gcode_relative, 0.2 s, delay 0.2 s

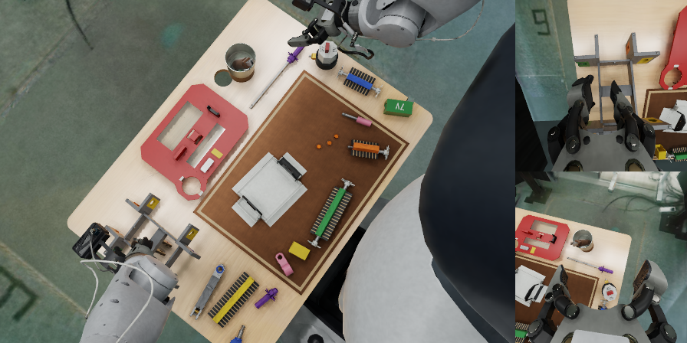R 454 -349 219, 77 20 -60, 27 -96 2, 121. L 451 277 106, 46 -1 -89, -1 -100 0, 27. Camera 224 105 1109, 10 -14 -98, -80 -60 0

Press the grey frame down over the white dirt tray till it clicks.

T2 G91 G1 X-0.3 Y1.1 Z-5.9 A0.1 B1.1 C0.4 S26.5
